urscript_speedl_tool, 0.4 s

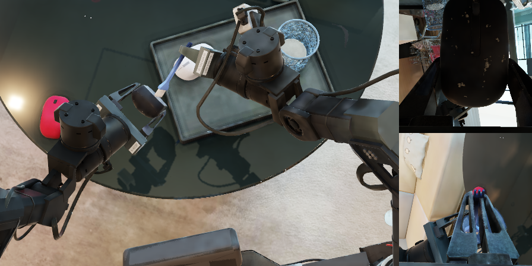R -20 806 328, -74 42 52, 57 80 16, 6. L -93 873 259, 55 49 67, -69 -18 70, 62. Camera 1081, 0 97 23, 100 0 0

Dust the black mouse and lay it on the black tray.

speedl(in_tool([-0.011, 0.001, 0.008, 0.00, 0.00, 0.00]), a=5) # right
rq_move(255) # right
speedl(in_tool([0.000, -0.001, 0.000, 0.00, 0.00, 0.00]), a=5) # left
rq_move(202) # left
